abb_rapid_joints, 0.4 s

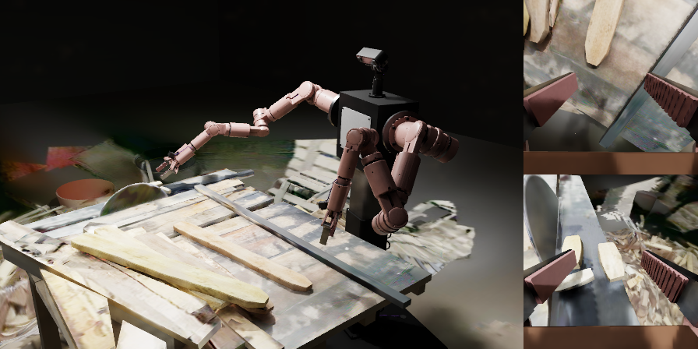R joints -60 53 93 -61 46 43 -13, 751 -518 72, 82 1 -58, 7 -99 9, 81. L joints -120 -65 101 -139 -50 137 -20, 385 440 141, 24 0 -97, -66 -73 -17, 81. Camera 1027 1613 838, -32 -88 -34, -94 34 0
T_ROB_R: MoveAbsJ [-60.4,52.5,92.9,-61.1,45.6,43.1,-13.2], vmax, fine, tool0;
T_ROB_R: g_MoveTo 81.4;
T_ROB_L: MoveAbsJ [-119.7,-65.2,101.3,-139.4,-49.9,136.7,-19.7], vmax, fine, tool0;
T_ROB_L: g_MoveTo 81.3;

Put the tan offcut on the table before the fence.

T_ROB_R: MoveAbsJ [-58.4,54.0,92.7,-55.0,47.0,40.0,-17.4], vmax, fine, tool0;
T_ROB_R: g_MoveTo 60.8;
